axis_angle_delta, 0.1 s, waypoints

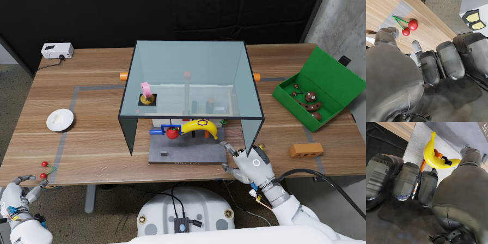R 324 -132 137, 60 26 -76, -78 -5 -63, 59, tips -69 -132 231, -68 -203 231, -28 -145 132, -7 -147 129, 13 -153 122. L 311 525 55, 55 -14 -82, 21 98 -3, 32, tips -68 147 218, -68 188 219, -33 152 123, -12 153 120, 8 160 113. Camera 33 31 868, 51 -3 -86, -7 -100 0

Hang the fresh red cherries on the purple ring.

right position: -0.1 -1.5 -0.9; rotation: -0.82 -0.49 0.29 7.2; gripper: 5.8; index: 0.0 0.0 0.0; ring: 0.0 0.0 0.0
left position: -0.2 1.6 -0.3; rotation: 0.50 0.17 0.85 3.2; gripper: 3.5; thumb: 0.0 0.0 0.0; index: 0.0 0.0 0.0; ring: 0.0 0.0 0.0
